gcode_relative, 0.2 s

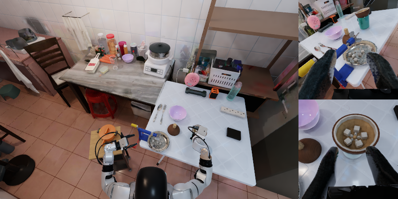R 360 -299 172, 71 -27 -65, -42 -90 -8, 39. L 305 115 189, 45 -87 -20, -87 -38 -32, 46. Camera -66 -7 1034, 65 4 -76, 4 -100 -2

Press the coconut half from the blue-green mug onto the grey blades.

T1 G91 G1 X-5.1 Y-24.6 Z-5.0 A0.6 B-0.2 C-3.9 S40.1
T2 G91 G1 X0.0 Y0.0 Z0.0 A0.0 B0.0 C0.0 S46.2
